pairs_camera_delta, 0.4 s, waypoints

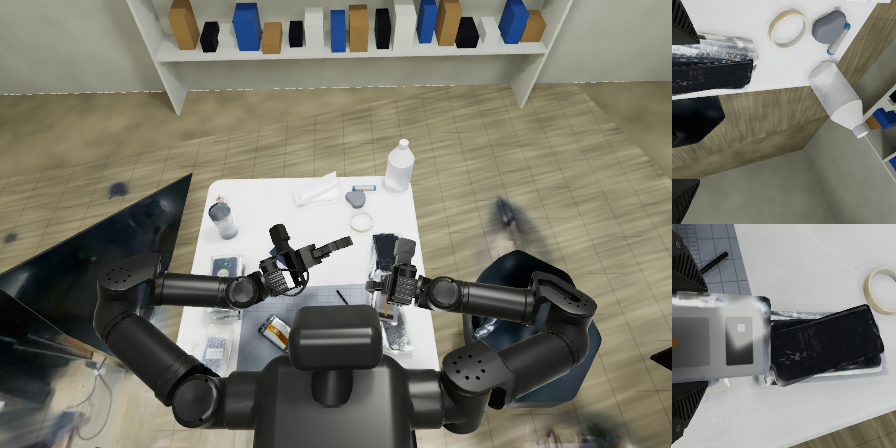R 149 204 1198, -11 24 96, 97 23 6, 79. L 21 61 1146, 72 -22 66, 58 -33 -74, 108. Camera 1227, -2 -56 -83

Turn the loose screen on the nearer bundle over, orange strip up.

R: position x=+20 y=+50 z=+2 rotation rx=+3.0 ry=-1.7 rz=-17.9 grip=-41 | L: position x=+0 y=+0 z=+0 rotation rx=-0.1 ry=-0.2 rz=-0.1 grip=-1
